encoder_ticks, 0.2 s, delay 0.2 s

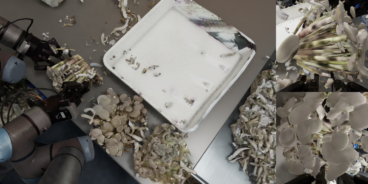R joints 150 -53 114 -201 -134 113, 371 238 119, 88 13 -47, 44 20 88, 21. L joints 111 -81 143 -161 -137 -72, 374 386 74, 36 -63 -68, -92 -14 -36, 22. Camera 328 -80 808, 22 25 -94, 72 -69 -1
3754,1446,3346,-241,527,3338,21,3311,1131,3675,217,493,1229,22

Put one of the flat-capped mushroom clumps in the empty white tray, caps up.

3752,1364,3345,-161,531,3335,21,3308,1025,3643,346,488,1215,21
